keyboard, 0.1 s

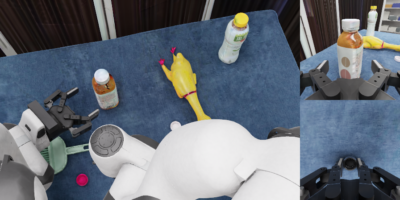R -86 1017 192, 0 100 0, 19 -1 -98, 26. L -182 935 380, 70 26 67, 69 -1 -72, 85. Camera 1038, 0 93 38, 100 0 0

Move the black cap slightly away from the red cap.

R> z27
